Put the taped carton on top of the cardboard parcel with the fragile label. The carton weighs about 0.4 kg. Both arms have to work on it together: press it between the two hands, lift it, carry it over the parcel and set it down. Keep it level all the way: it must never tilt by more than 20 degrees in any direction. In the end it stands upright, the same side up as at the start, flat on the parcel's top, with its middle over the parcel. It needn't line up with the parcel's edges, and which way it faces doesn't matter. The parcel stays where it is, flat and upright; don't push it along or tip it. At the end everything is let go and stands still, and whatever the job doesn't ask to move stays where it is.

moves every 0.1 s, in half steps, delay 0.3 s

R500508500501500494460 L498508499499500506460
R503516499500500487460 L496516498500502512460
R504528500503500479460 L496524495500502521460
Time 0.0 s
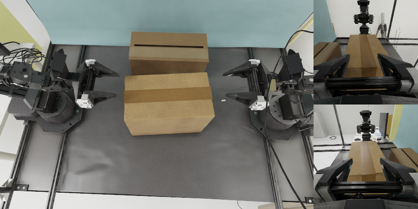C568 R553628320400502502502501600065 L468633321600502499499497400065

R505530498503500474467 L493528496500502525467
R505534498503498470480 L491528495498502529479
R507532499503498465500 L492524493498502529500
R507534499502498462500 L492522493499500531500
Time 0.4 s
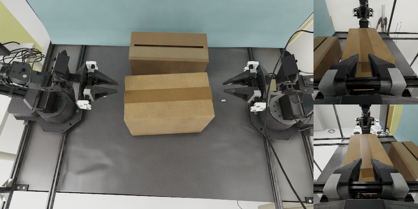C568 R554635320401515502502500600004 L467639321599515498498497400003

R509536500502498462500 L493522492501500532500
R507538499500496462500 L496524491502500533500
R506538501500496462500 L496526486502500533500
R505536503499498461500 L499526486505500532500
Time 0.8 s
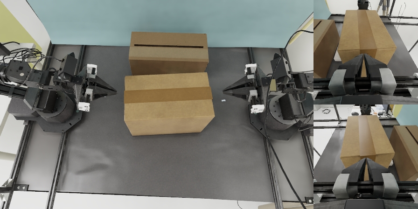C568 R557643320407538501501498600000 L464647321594535498500494400000

R504536505500498462500 L499526486505500532500
R503534504501496464500 L501524485504500530500
R500528504501496469500 L501518485503498527500
R499520506499498477500 L502512488503498520500
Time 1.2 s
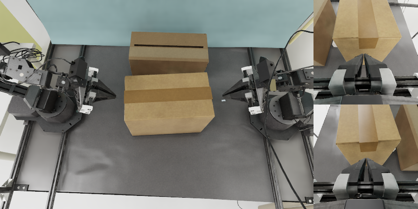C568 R559652320420560499498498600000 L463654319583555499502496400000

R498514504499498481500 L502506488503500515500
R498508504500498484500 L503502490502498513500
R496506503499498486500 L504500489501498510500
R495504504500498488500 L504500489502500508500
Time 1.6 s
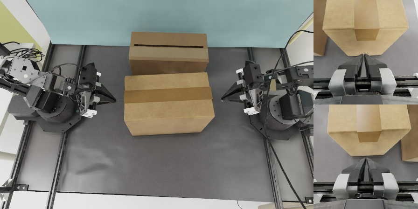C568 R560658321432573498496499600000 L461659318573568502505498400000

R497506505500498488500 L504500489502500508500
R495504504499498490500 L504498489502498508500
R495498502499498493500 L506494489
R493492501 L508490490
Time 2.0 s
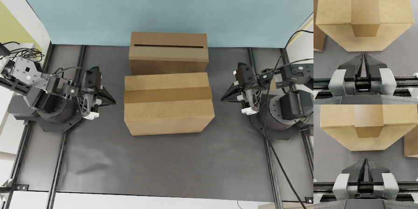C568 R561661321440580497494500600000 L461662317568574504507500400000

R492490502 L507486495
R492490502 L507484495
R492488502 L507484495
R493488501 L508484493
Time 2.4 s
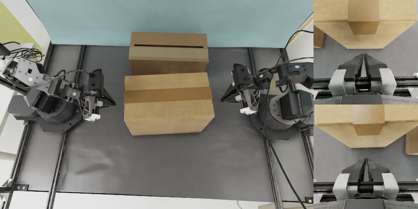C568 R561662321443582496493500600000 L461663317565576506508501400000

R495492502 L506488494
R497496501 L504494497
hold
hold
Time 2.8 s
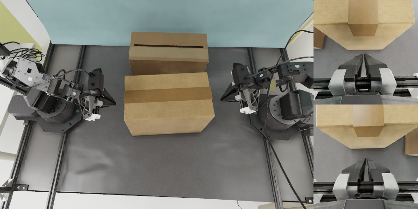C568 R561661321443582496493500600000 L461662316566575506508501400000

hold
R488502500 L509500500
R478504499 L518504501
R464506499 L530508503
R455506498 L537508507
R456506497 L536506508
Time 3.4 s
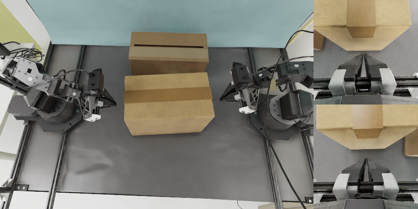C568 R559661321442582496493500600000 L463662315566575505507500400000

R463506493 L533504507
R464496492500498504500 L532496504
R464488492501498507500 L532490504499498497500
R470480493500498509500 L528484504501498494500
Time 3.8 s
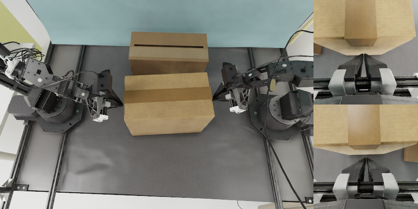C568 R552663322443582497494500600000 L469663316566575505507500400000

R474474493499498511500 L520480504499500493500
R476468494500500512500 L520472502499500490500
R473462495501500514500 L524464502499500486500
R474446493500498516500 L524450502499500486500
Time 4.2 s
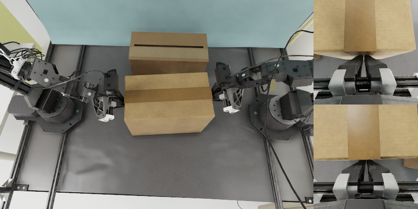C568 R548662322441581496494500600000 L472662316566575505507500400000

R474432490499498518500 L526434503500500484500
R475408491499498518500 L522410505500500484500
R476392494499498518500 L519392508500500484500
R479372497498498517500 L517372514500500487500
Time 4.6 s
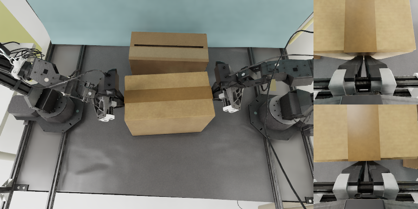C568 R548660322442581497494500600000 L473661316566575505508500400000

R483362502499500515500 L518362521500498487500
R485356510500500513500 L516358534500498487500
R487358516498500512500 L514362542501496489500
R486366526499498511500 L514368553500494491500
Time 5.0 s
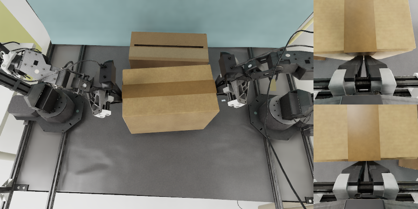C568 R548646323442581496493500600000 L473646316567575504506500400000

R487374532497498510500 L515376561500494491500
R489394542498498508500 L514396567501496494500
R488412546496496507500 L512416570
R490444531497496505500 L511444556
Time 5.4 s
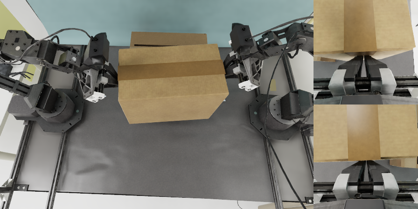C568 R548625329440580497494499600000 L473625322568574504506500400000

R489466512496496507500 L509468537
R488480500497496505500 L509482521
R490484497495496504500 L508486514
R491484500497496505500 L507486515
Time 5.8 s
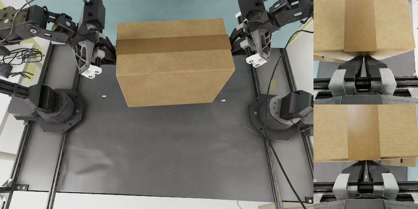C568 R548615338440580498494498600000 L473615332568573506507501400000

R491484500497496505500 L507486517
R490486492497496505500 L508486511
R491486488497496505500 L506488506
R490490485497496505500 L506490501
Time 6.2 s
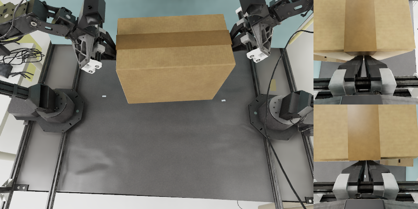C568 R548614341441580497494499600000 L473614334568573505507501400000

R490490485497496505500 L506490501
R490488485498496508500 L506490501
R492490486499496506500 L506490501
R492490486499496506500 L506490501
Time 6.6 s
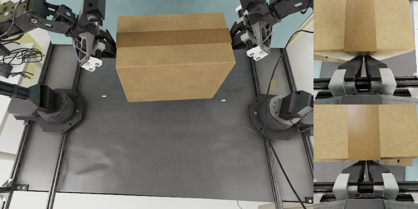C568 R548613341441581497494499600000 L473614335568573505507500400000

R490490485497498505500 L506490501
R490490485497498505500 L506492501
R490490485497496505500 L506492501
R490490485497496505500 L506492501
R490490485497498505500 L506490501
R490488485498498508500 L506490501
R486488501498496508500 L513492518
R481490517498496508500 L518492535
R480490541496496507500 L518492562
R477490554495494509500 L519492574
R477488538495494509500 L518492560497500494500
R476486535495494509500 L520492559495502493500
R475484537494492511500 L520488559495504493500
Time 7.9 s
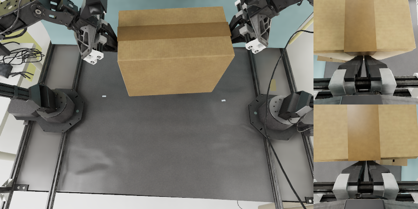C568 R549614351441581498494498600000 L474614344567574506507502400000

R474484543494492511500 L521488566495504493500
R473484545494490511500 L523490567496504491500
R472484544496490511500 L523490567496504491500
R469482540496490511500 L523486563497504489500
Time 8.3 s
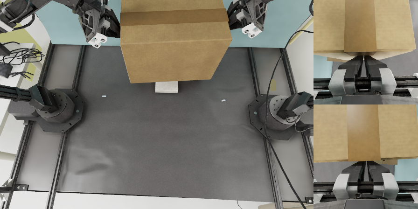C568 R549615364442581499495498600000 L474615357566574506507502400000

R469492536496490511500 L523496558497504489500
R470498527496488511500 L523502549497506489500
R468498517498488512500 L523504538497506489500
R467488493498490512500 L522492514499504490500
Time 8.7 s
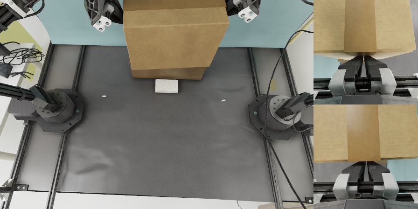C568 R550616378442582498495499600000 L475617372566575506507501400000

R466494479499490511500 L520498497499504490500
R467500473500490512500 L519504490499504490500
R469502469499492511500 L518504487499504490500
R469504465497492510500 L519510483496504491500
